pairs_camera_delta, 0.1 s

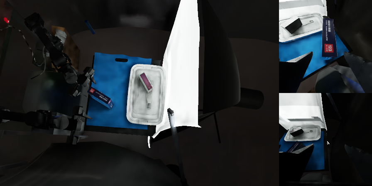R -258 173 1118, 76 24 61, -14 97 -20, 86. L -284 -23 1264, 52 56 65, -53 80 -27, 86. Camera 1408, 0 -20 -98

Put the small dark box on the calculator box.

R: position x=+0 y=+0 z=+0 rotation rx=-0.1 ry=+0.1 rz=+0.0 | L: position x=-9 y=-39 z=-41 rotation rx=-0.4 ry=-0.7 rz=-2.3 grip=+1
